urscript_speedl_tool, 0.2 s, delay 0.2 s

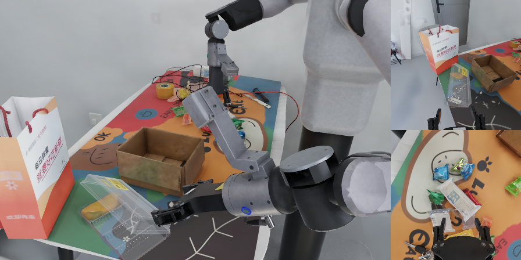R 68 494 1021, -1 97 -24, -96 -8 -25, 67. L -36 377 409, -65 56 51, 63 4 77, 70. Camera 570, 0 50 87, 100 0 0

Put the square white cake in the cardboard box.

speedl(in_tool([-0.029, -0.061, 0.011, 0.11, -0.03, -0.12]), a=5) # right
rq_move(8) # right
speedl(in_tool([0.000, 0.000, 0.000, 0.00, 0.00, 0.00]), a=5) # left
rq_move(0) # left
